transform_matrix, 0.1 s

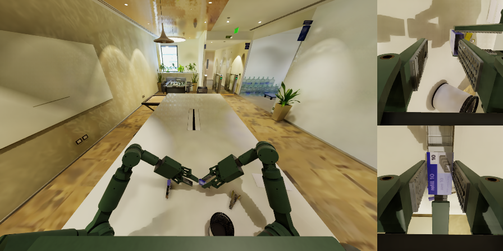R 432 -90 80, 2 64 -77, -100 2 -1, 29. L 432 -27 92, -1 -75 -66, -1 -66 75, 36. Base. Camera 106 -1 646, 85 0 -52, 0 -100 0
right matrix: -0.011 -1.000 0.017 0.432 -0.765 0.019 0.644 -0.090 -0.644 -0.006 -0.765 0.080; gripper: 0.029
left matrix: 1.000 -0.012 -0.010 0.432 -0.016 -0.662 -0.750 -0.027 0.002 0.750 -0.662 0.092; gripper: 0.036
base: 0.000 0.000 0.000

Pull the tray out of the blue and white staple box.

right matrix: -0.005 -1.000 0.011 0.435 -0.799 0.011 0.601 -0.089 -0.601 -0.006 -0.799 0.077; gripper: 0.019
left matrix: 1.000 -0.011 -0.013 0.431 -0.017 -0.662 -0.749 -0.006 0.000 0.749 -0.662 0.117
base: 0.000 0.000 -0.001
